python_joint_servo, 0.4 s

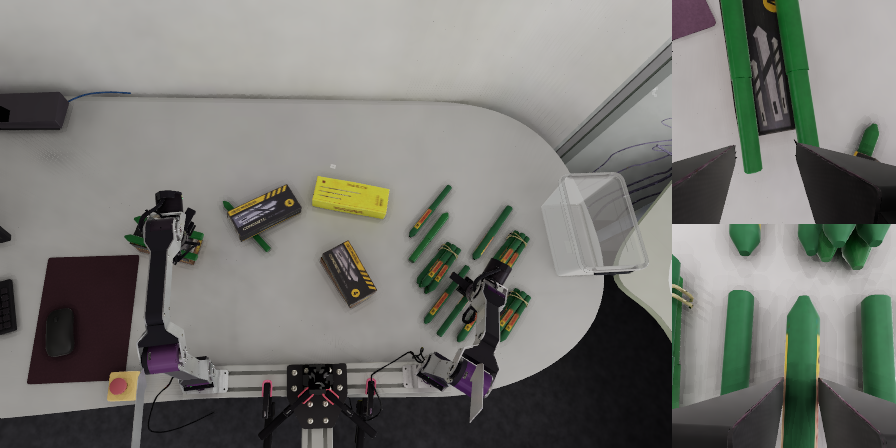R joints -33 84 38 -25 2 8, 229 -448 39, 23 -19 -95, -64 -76 -1, 22. L joints 6 95 82 -65 -9 -59, 340 356 176, 19 19 -96, 91 -40 10, 38. Camera -7 14 1301, 33 -6 -94, -2 -100 5
right.servo_j([-0.574, 1.473, 0.658, -0.438, 0.038, 0.135])
right.gripper.move(0.022)
left.servo_j([0.104, 1.664, 1.435, -1.136, -0.164, -1.029])
left.gripper.move(0.038)

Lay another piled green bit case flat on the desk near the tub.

right.servo_j([-0.574, 1.508, 0.614, -0.359, 0.047, 0.135])
right.gripper.move(0.000)
left.servo_j([0.161, 1.764, 1.489, -1.161, -0.221, -1.046])
left.gripper.move(0.039)
